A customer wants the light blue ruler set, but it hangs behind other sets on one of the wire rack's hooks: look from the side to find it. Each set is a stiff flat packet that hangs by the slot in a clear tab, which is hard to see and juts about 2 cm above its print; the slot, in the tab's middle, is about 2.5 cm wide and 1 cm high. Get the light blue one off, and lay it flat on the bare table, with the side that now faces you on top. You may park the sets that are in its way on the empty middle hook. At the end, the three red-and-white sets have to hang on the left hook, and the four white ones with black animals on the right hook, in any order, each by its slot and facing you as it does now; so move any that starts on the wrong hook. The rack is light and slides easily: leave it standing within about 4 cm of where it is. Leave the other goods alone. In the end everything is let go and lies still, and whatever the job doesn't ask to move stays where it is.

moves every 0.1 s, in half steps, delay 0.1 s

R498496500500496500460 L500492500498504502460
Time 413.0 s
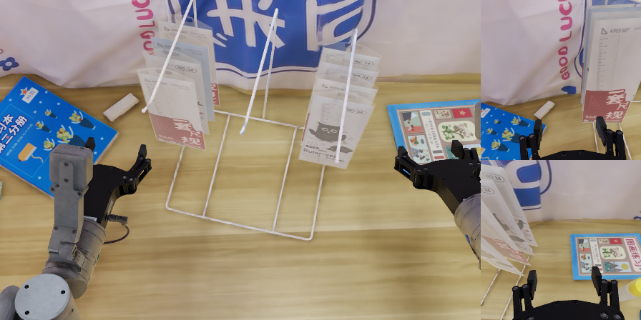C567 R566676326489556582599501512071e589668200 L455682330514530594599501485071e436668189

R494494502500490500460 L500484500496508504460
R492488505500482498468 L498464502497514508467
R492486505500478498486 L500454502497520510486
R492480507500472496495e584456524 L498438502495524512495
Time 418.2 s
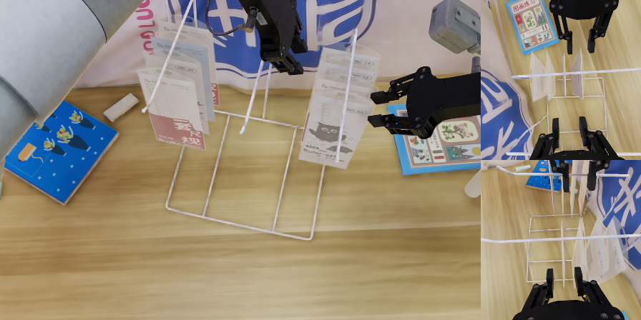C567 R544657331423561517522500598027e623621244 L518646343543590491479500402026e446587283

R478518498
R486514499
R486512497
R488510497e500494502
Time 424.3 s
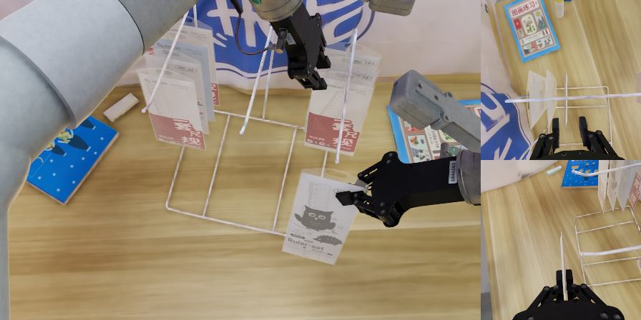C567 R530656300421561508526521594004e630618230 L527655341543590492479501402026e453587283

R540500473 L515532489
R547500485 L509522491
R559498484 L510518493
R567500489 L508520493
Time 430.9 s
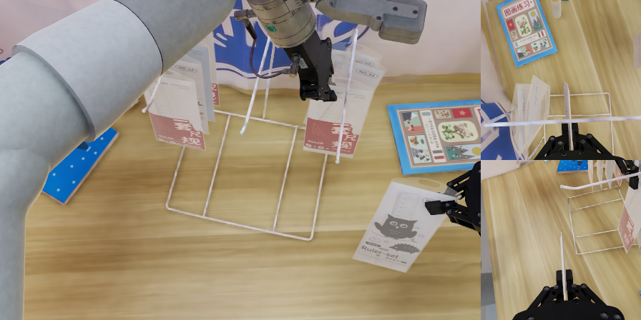C567 R556656298421561509526521594004e635609217 L531662339543590491478500402004e455590284

L497494482496500500496
L491494463494498500496
L488492445492496501496
L485492433492496501496
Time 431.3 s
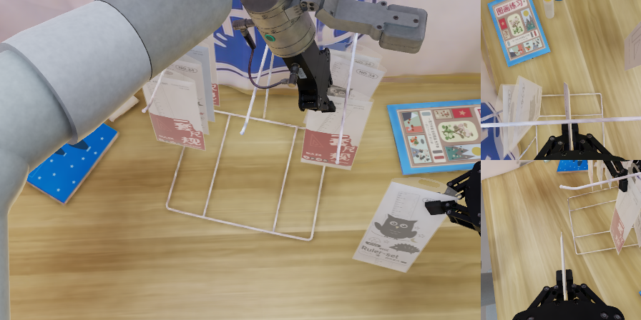C567 R556656298421561509526521594004e635609217 L530662334542590489479497402004e451589284

L485492431494496500496
L491492453496498500496
L493492456494498500496
L490490447494496500496
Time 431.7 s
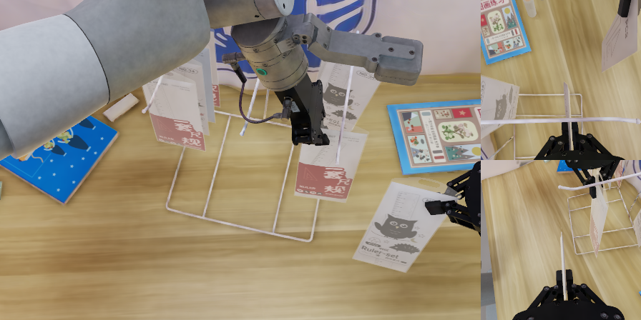C567 R556656298421561509526521594004e635609217 L527662322541590486482492402004e441586282

L491490455492498501496
L494492468490500501496
L496488476492500501496
L496486476492498501496
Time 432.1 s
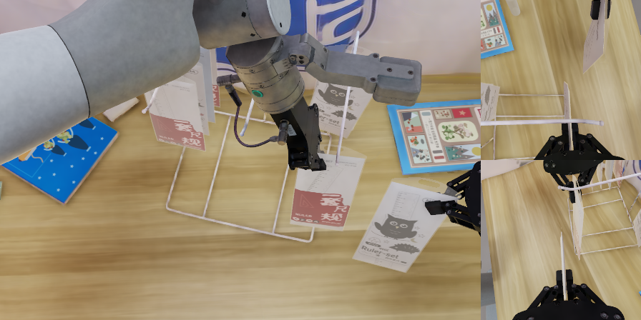C567 R556656298421561509526521594004e635609217 L525661312540590480484485402004e437584281

L496482478492498501496
L496480478494500500496
L496478478
L496478476498500498496
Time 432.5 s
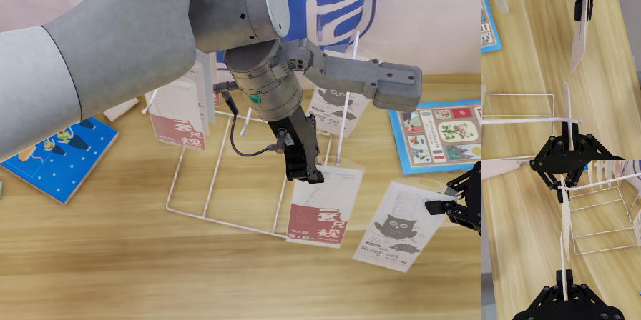C567 R556656298421561509526521594004e635609217 L524659307538589475484480403004e435583280

L492478467
L485478457
L461482465
L442488476
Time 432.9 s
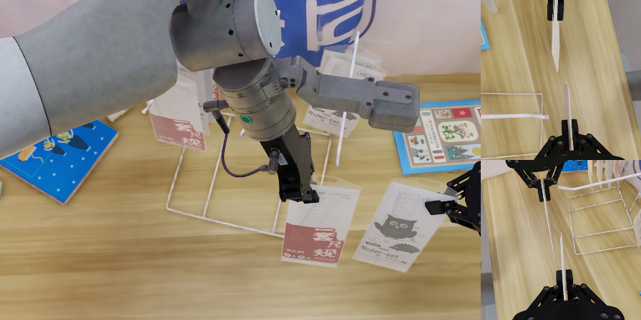C567 R556656298421561509526521594004e635609217 L520657299539589474484479404004e429581277

L443492486
L442494498500498500496
L435494511
L429494517
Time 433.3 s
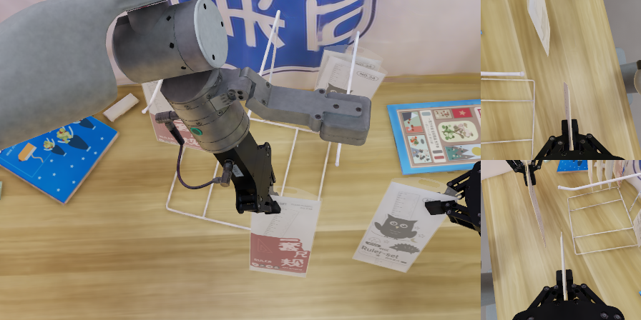C567 R556656298421561509526521594004e635609217 L508656297538589474484479403004e419580272

L455492511
R492500501 L455492511500496500496
R484500501 L441494514
R478500500 L431494521
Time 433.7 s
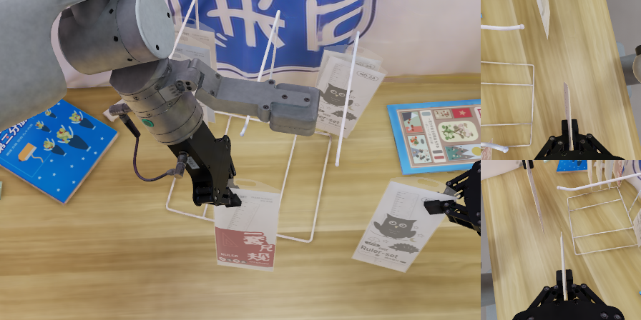C567 R555656298421561509527521594004e635609218 L496656299538589474485478403004e412580268

R484500499 L457494515
R476498500 L455494515
R464498501 L441494516
R454498499 L429492521502496500496
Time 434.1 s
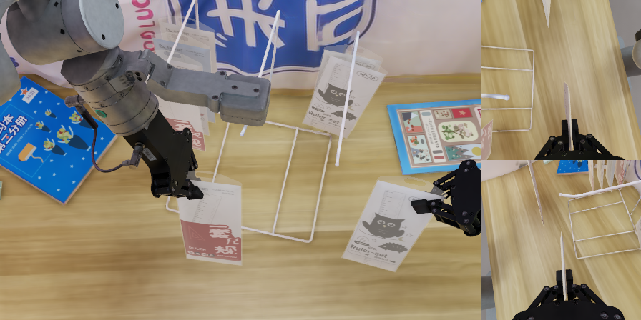C567 R551657299421561509527521594004e635610219 L485656302538589474485478403004e407580264

R470498500 L455492513
R462498501 L457492521
R446498504 L446494530e497484488
R438496498 L440494536e497482490
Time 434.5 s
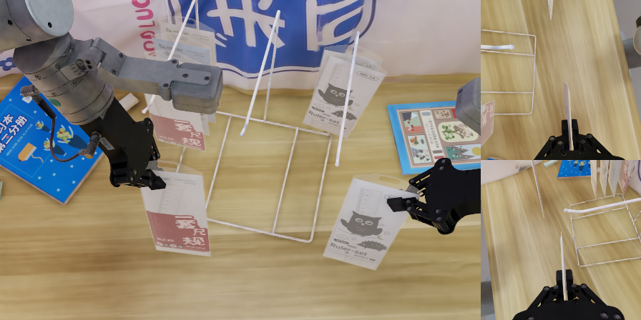C567 R545657299421561509528521594004e634612222 L475655304538589475486479403004e403580260

R460496499 L462494525502496500496
R468498500 L480496527
R468500502 L486494535
R468498500 L488498533e523488516
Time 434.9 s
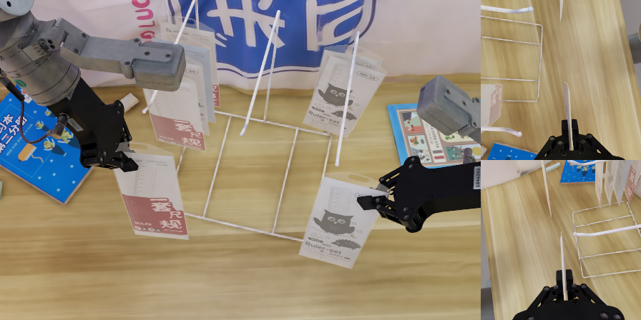C567 R535656300421561509527521594004e632616227 L466655311539589476488479403004e404578260

R474500500 L492498527e521486515
R478500500 L490496525
R486500497 L497494516
R494502502 L501498512
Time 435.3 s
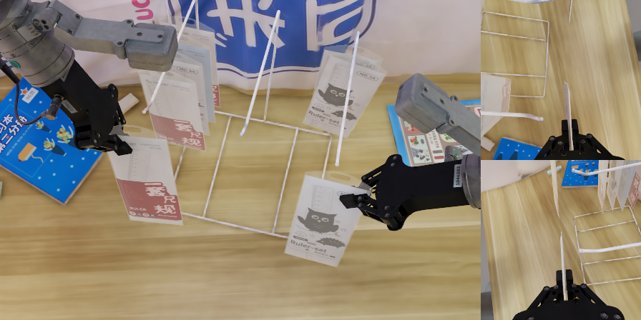C567 R530656300421561509527521594004e630618230 L464655316539589476488479403004e407577263

R499504508 L503498514
R499504510 L505498516
R499504510 L505500516
R499504510 L503500514
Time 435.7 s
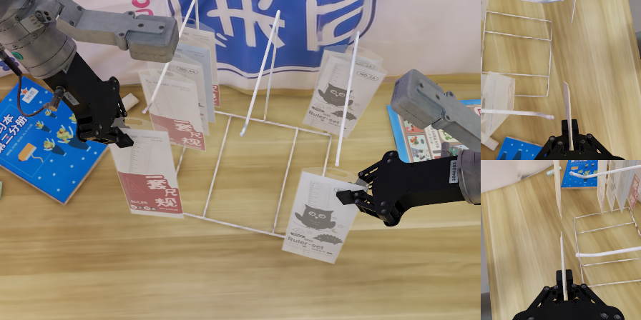C567 R530656302421561509526521594004e630619231 L465656319539589476488479403004e409577264

R500504506 L501498508
L500498502
L502494502
L502494502
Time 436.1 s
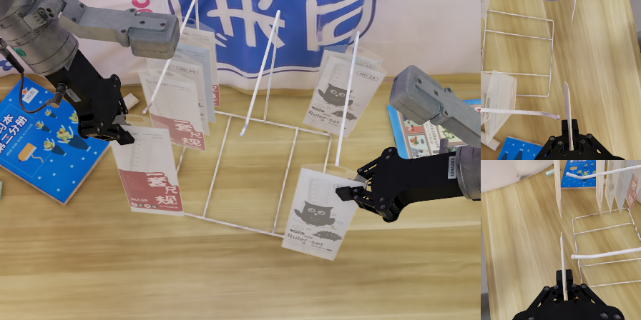C567 R530657303421561509526521594004e629619232 L465656320538589476488479403004e411577265

L502494502
L502494502
L502496502
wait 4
R503504508 L504502506
R503508516 L511504511500502502496
R503508520502500498497 L511510513
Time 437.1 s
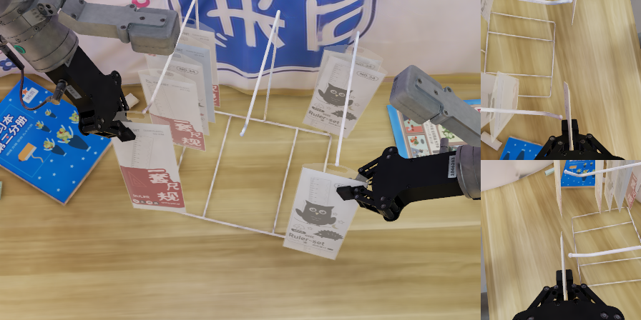C567 R530658304421561509527521594004e629620233 L465655321539589477488480403004e411576266

R503508520 L507514516
R501508520506500500497 L503516516502500500496
R501510520508500499497 L505516516506500500496e496514504
R503510520506500500497 L505514516508498499496e494514502
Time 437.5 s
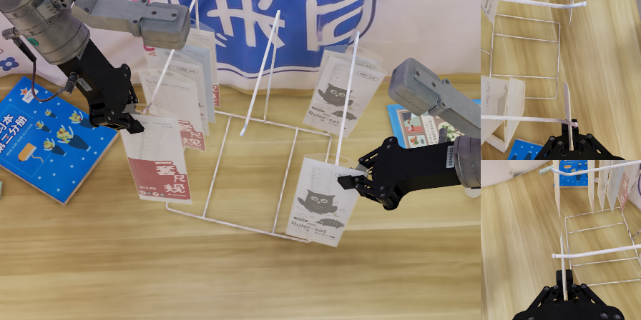C567 R531660308422562511527517595004e628621235 L467657324538590478487482403004e415577268

R504508522506500498497 L507512516506498498496
R504504526508500497497 L505508516506500498496
R504498528510500499497 L505506520508500497496
R509500541508498499497 L508506522510502497496
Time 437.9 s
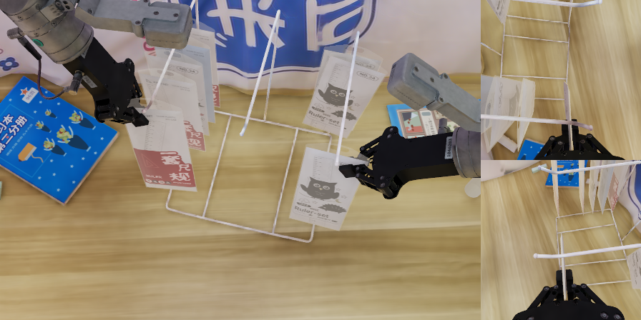C567 R532661313423562514527512596004e627621237 L468659328540590483487487402004e414579269

R510502551506496500497 L508506522510504497496
R505498540 L505506514506504498496
R502496532504498500497 L503506510504504500496
R504498532504496500497 L503506508504502500496
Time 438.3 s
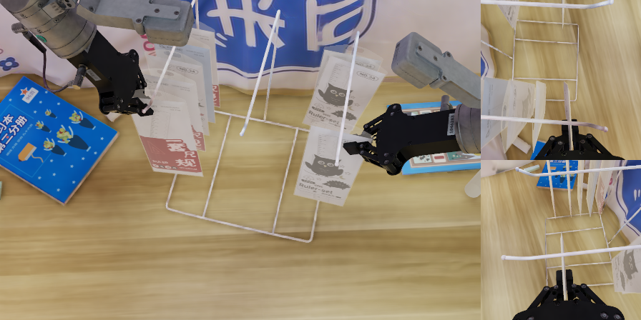C567 R535662321423562515525508596004e625622241 L469659332542590487485493401004e414580269

R504498530504498500497 L503504508504502500496
R502498526 L502504504
R501498518502498500497 L502504504502502500496
R501498514 L502504502
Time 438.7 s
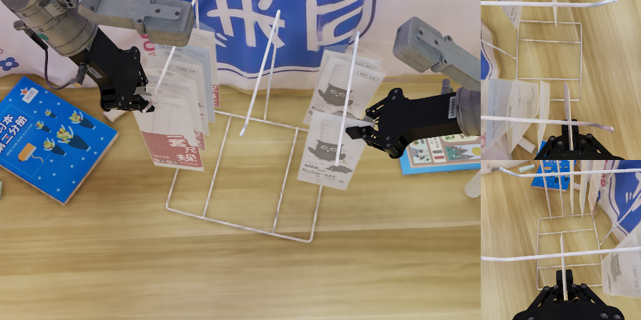C567 R536662327423562515524506597004e622622245 L470660333542590489484496401004e414580270

R501500514502498500497
R501500516
R501498516502498500497
R501498514
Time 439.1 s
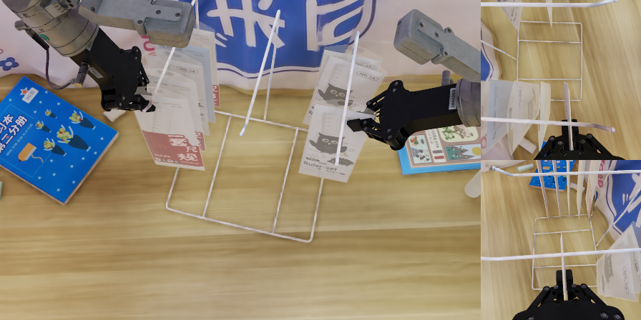C567 R536662329423562515523505597004e621622247 L470660333542590489483496402004e415580270

R499498508
R498498502
hold
hold
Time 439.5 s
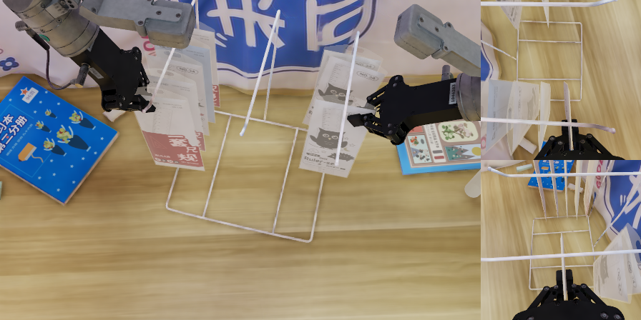C567 R537662331423562515522504597004e620622248 L470660333542590489483496402004e415580270

hold
hold
hold
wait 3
R498502500500500500515 L500500500500500500514
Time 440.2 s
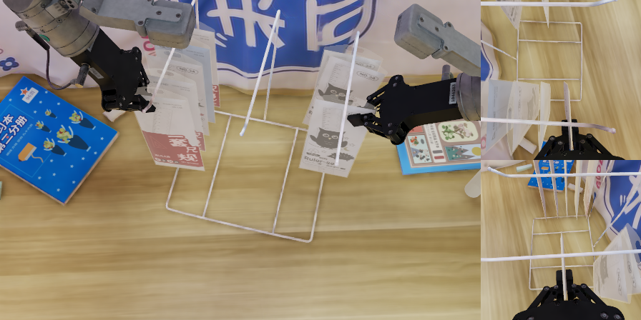C567 R537662331423562515522504597004e620622248 L470660333542590489483496402004e415580270

R498502500500500500515 L500502500500500500513
R500504500500500500511 L498502498500500500511
L498502496
R512494499 L494490496
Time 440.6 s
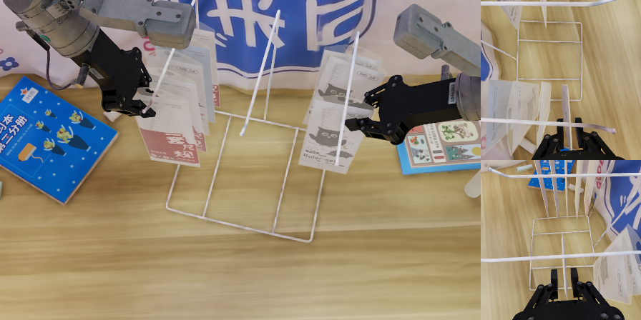C567 R536662331423562515522504597017e621622248 L470660333542590489483496402016e415580270

R522484496 L488478501
R540468495 L480460503
R552456492 L476450506
R510444499502502494535 L469436512502498500500
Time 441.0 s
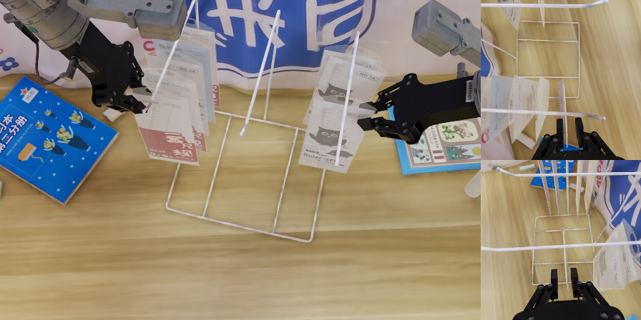C567 R541658329423562514521505598017e622620247 L467655333542590489483496402016e414578269

R460436505501504488535 L463426513
R432438505501500488524 L462450523504488498516
R432452507501498490507 L450480534504480502516
R432460507501498490500 L454496531502478498511e474526496
